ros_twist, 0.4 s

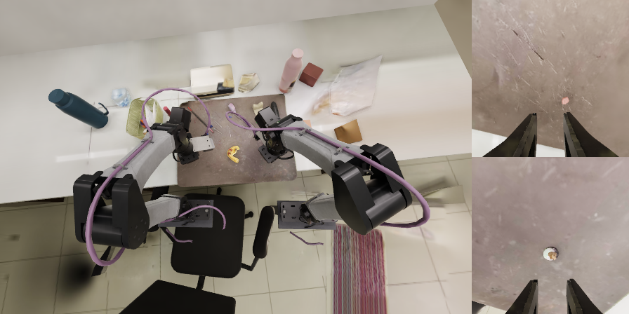R 215 -105 52, -2 -2 -100, 56 -83 0, 20. L 220 211 54, 5 0 -100, -93 -35 -5, 19. Camera 27 5 748, 25 4 -97, 1 -100 -4

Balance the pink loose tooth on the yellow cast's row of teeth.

right_twist: {linear: {x: -0.001, y: 0.000, z: -0.002}, angular: {x: 0.00, y: 0.00, z: 0.00}}
right_gripper: {position: 0.018}
left_twist: {linear: {x: 0.000, y: -0.001, z: 0.001}, angular: {x: 0.00, y: -0.01, z: 0.00}}
left_gripper: {position: 0.018}
